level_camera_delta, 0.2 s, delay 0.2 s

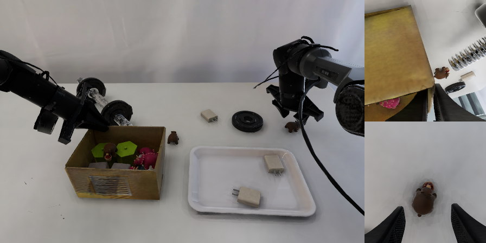R 311 406 554, 35 91 21, 51 0 -86, 49. L -198 362 467, 66 73 17, 6 -27 96, 6. Camera 457, -1 60 80, 100 1 0

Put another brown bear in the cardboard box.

R507527508500501500501 L500500500500500500495
